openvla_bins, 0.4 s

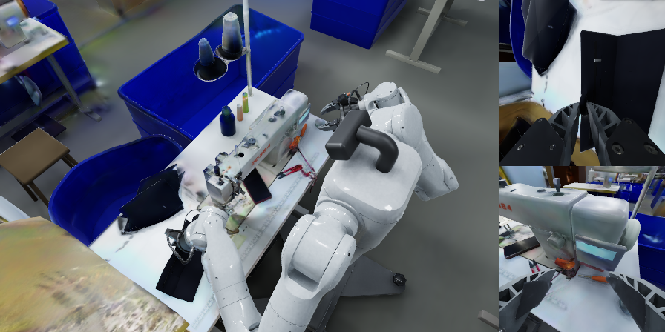R 287 -180 1265, -79 19 58, 23 -79 57, 79. L -231 263 1047, -49 38 78, 83 47 30, 9. Camera 1091, -1 -58 -82

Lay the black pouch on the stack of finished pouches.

128 128 128 128 128 128 255 106 72 126 137 122 160 0
